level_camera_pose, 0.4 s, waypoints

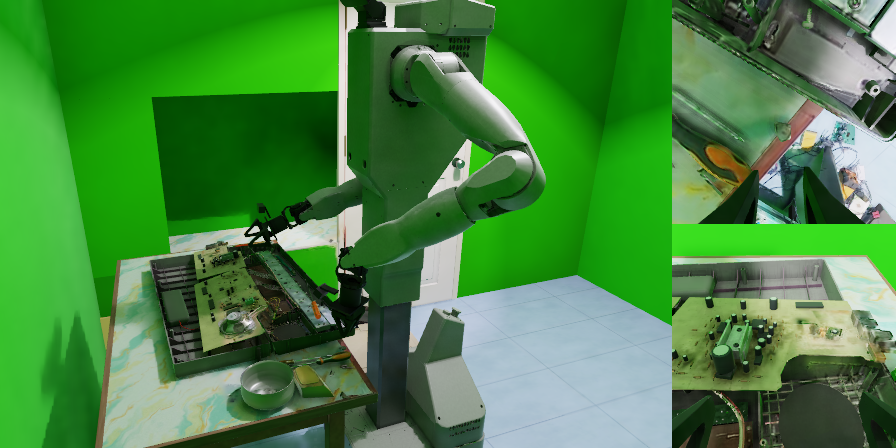R -315 675 1687, -88 38 -29, -32 -1 95, 89. L 28 730 1163, -9 100 4, 55 2 83, 28. Base. Camera 791, 0 34 94, 100 0 0
R421669672412538471468499595089 L507683541491600504555502583028 B500500500

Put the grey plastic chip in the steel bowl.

L507684543491599505555501583027
